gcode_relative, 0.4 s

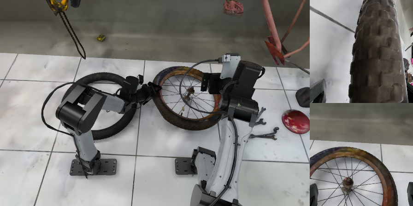R 268 -272 330, 85 1 -52, 2 -100 1, 98. L 360 -45 74, 49 -73 -48, 7 -52 85, 75. Camera -140 -39 867, 48 0 -88, -1 -100 0

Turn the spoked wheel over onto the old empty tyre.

T2 G91 G1 X0.1 Y-0.2 Z-0.1 A-0.1 B0.0 C0.0 S70.2
